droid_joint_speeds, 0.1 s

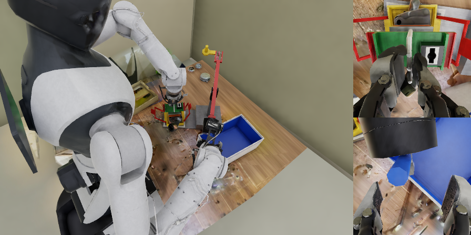R joints -109 -47 104 -126 -39 -18 56, 352 -257 165, 54 46 -70, 56 -82 -10, 82. L joints -14 -81 28 -93 -160 35 66, 374 56 153, 13 21 -97, 84 -54 0, 6. Camera -6 -477 919, 35 47 -81, 80 -60 0

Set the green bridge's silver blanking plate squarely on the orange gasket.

[0.00, 0.00, 0.00, 0.00, 0.00, 0.00, 0.00, 0.31, 0.01, -0.01, 0.00, 0.01, 0.01, -0.01, 0.00, 1.00]
